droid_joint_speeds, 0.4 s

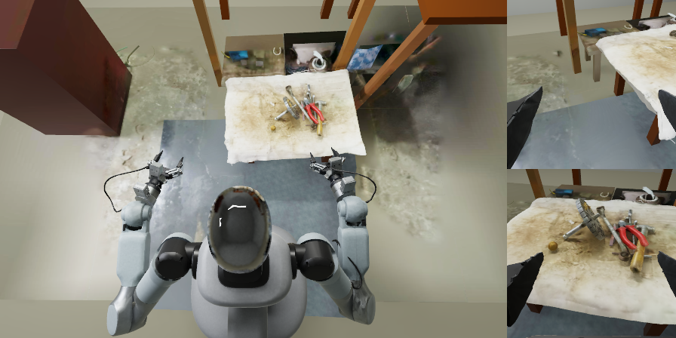R joints -93 59 66 136 43 -39 -15, 436 -310 217, 92 24 -31, 25 -97 -2, 92. L joints 103 -55 -71 -134 -47 27 17, 418 327 216, 92 -27 -28, -28 -96 -2, 92. Camera -17 -34 1269, 33 1 -94, 1 -100 -1

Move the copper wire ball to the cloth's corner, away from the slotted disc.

[0.44, -0.78, -0.74, -0.04, 0.98, -0.12, 1.36, 0.00, 0.00, 0.00, 0.00, 0.00, 0.00, 0.00, 0.00, 0.00]
